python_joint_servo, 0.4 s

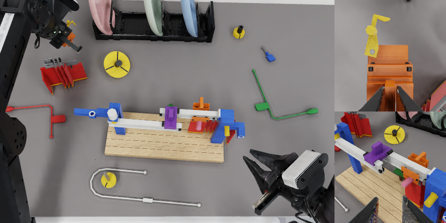R joints 16 21 46 -47 -26 -3, 165 -186 272, 68 63 -39, 64 -76 -12, 20. L joints -5 124 126 -63 -3 32, 531 274 171, 45 3 -89, -52 -81 -29, 8. Camera -5 9 853, 42 -4 -91, 0 -100 4
right.servo_j([0.286, 0.360, 0.799, -0.819, -0.449, -0.060])
right.gripper.move(0.020)
left.servo_j([-0.093, 2.164, 2.200, -1.101, -0.049, 0.561])
left.gripper.move(0.008)

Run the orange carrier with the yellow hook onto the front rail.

right.gripper.move(0.019)
left.servo_j([-0.233, 1.949, 1.971, -1.023, -0.199, 0.653])
left.gripper.move(0.000)
